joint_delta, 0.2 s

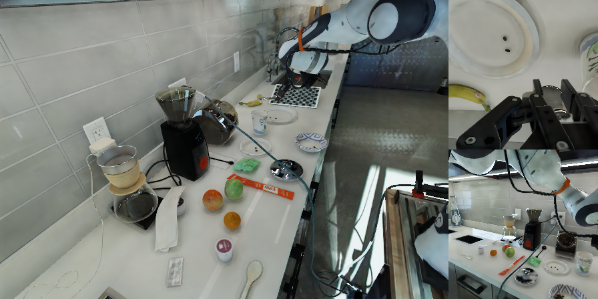R joints -40 41 -5 -86 30 150 -60, 605 -553 171, 45 -16 -88, 14 98 -11, 27. Camera 303 535 593, 43 -72 -54, -88 -47 -7

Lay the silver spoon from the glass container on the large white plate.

R487581498584525540543473
